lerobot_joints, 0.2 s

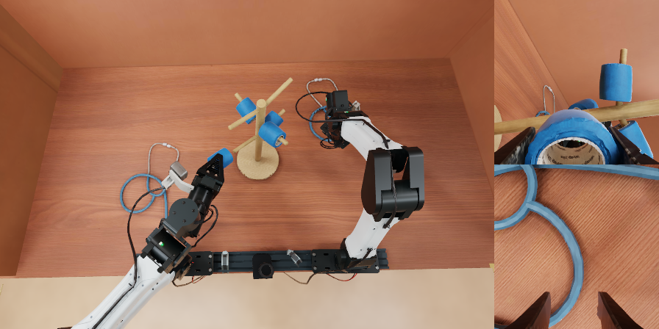R joints 4 114 73 -33 19 51, 418 -282 47, 28 -31 -91, -76 -64 -1, 33. L joints -39 33 20 4 -18 -77, 253 117 258, 93 -34 -14, 3 -31 95, 47. Camera 26 32 905, 32 1 -95, -2 -100 -2
{"right_j1.pos": 3.7, "right_j2.pos": 113.9, "right_j3.pos": 72.9, "right_j4.pos": -32.9, "right_j5.pos": 18.6, "right_j6.pos": 50.5, "right_grip.pos": 35, "left_j1.pos": -38.8, "left_j2.pos": 33.2, "left_j3.pos": 19.7, "left_j4.pos": 4.5, "left_j5.pos": -17.9, "left_j6.pos": -76.8, "left_grip.pos": 50}

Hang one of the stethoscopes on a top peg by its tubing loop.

{"right_j1.pos": 2.6, "right_j2.pos": 116.9, "right_j3.pos": 72.3, "right_j4.pos": -29.3, "right_j5.pos": 18.2, "right_j6.pos": 49.4, "right_grip.pos": 34, "left_j1.pos": -39.5, "left_j2.pos": 35.2, "left_j3.pos": 19.4, "left_j4.pos": 7.2, "left_j5.pos": -18.5, "left_j6.pos": -77.4, "left_grip.pos": 34}
